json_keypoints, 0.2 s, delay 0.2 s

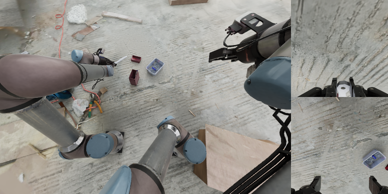R 378 -298 429, 49 -1 -87, -2 100 -2, 87. L 638 319 63, 46 -45 -77, 71 71 0, 25. Camera 79 -3 754, 34 4 -94, 5 -100 -2
{"right": {"points": [318.6, -297.6, 533.4, 378.9, -351.9, 430.0, 377.1, -244.7, 428.2]}, "left": {"points": [583.6, 373.7, 155.5, 654.2, 335.4, 63.5, 622.4, 303.6, 63.4]}}

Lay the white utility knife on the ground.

{"left": {"points": [583.5, 373.7, 134.7, 645.3, 326.6, 42.7, 631.1, 312.4, 42.7]}}
